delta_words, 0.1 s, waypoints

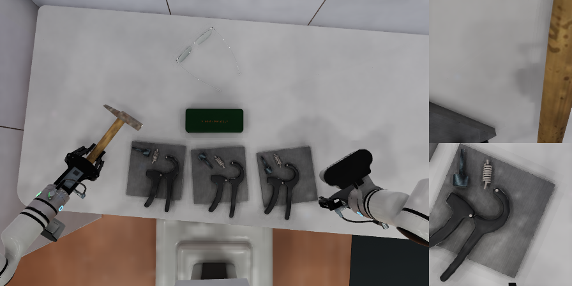R 298 769 -80, 0 100 0, 87 0 50, 59. L -303 791 25, 35 64 68, -75 -24 61, 23. Camera 868, 0 100 6, 100 0 0

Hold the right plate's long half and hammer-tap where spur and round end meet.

R down 1 tipaway 0 open 1 L left 59 down 6 away 5 tipnear 9 ccw 10 tipright 2 close 23
